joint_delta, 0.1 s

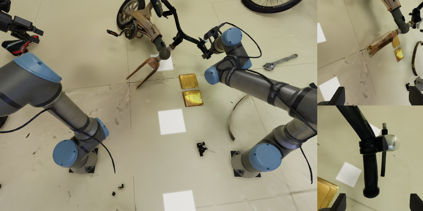R joints -54 -96 -112 -33 72 -5, 613 -277 224, 56 1 -83, 49 -81 32, 88. L joints -42 -100 -66 -137 59 67, 479 577 438, 10 -70 -71, -19 -71 68, 88. Camera -142 8 1001, 44 2 -90, 2 -100 -2

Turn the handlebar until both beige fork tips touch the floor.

R503493504502496497500
